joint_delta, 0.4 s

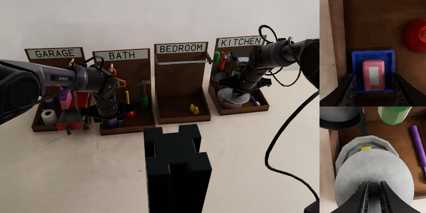R joints -9 118 -80 -2 27 2, 498 -320 83, 48 -3 -88, -5 -100 0, 13. L joints -30 125 -86 15 39 -41, 439 110 32, 33 2 -94, 5 -100 0, 42. Camera -132 -8 579, 76 -5 -65, -7 -100 0

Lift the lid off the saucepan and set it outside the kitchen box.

R548397680263450883487 L495442512479535517501
